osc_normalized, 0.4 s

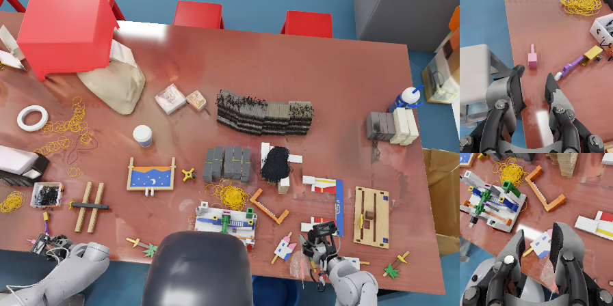R 355 -297 192, 69 47 -55, 37 -88 -30, 31. L 285 636 48, 21 91 -35, 97 -23 -1, 23. Camera 58 -50 1396, 44 2 -90, 8 -100 1

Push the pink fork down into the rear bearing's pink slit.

[0.000, 0.000, 0.000, 0.000, 0.000, 0.000, 0.45, -0.005, 0.040, -0.043, 0.005, -0.008, 0.052, 0.61]
